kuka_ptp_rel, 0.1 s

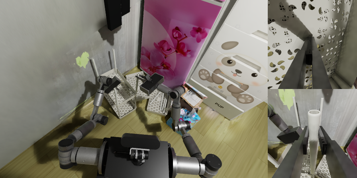R joints 158 -104 -95 -79 34 81 -19, 557 34 598, 60 74 -31, 77 -63 0, 15. L joints -137 -106 96 -70 -8 97 -56, 609 204 295, 28 -33 -90, 57 -69 44, 0. Camera -90 32 1486, 52 2 -86, 8 -100 3

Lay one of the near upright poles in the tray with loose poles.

R: PTP_REL {A1 -1.63, A2 2.46, A3 1.57, A4 -2.57, A5 2.04, A6 2.34, A7 -1.12}
R: GRIP(0.0)
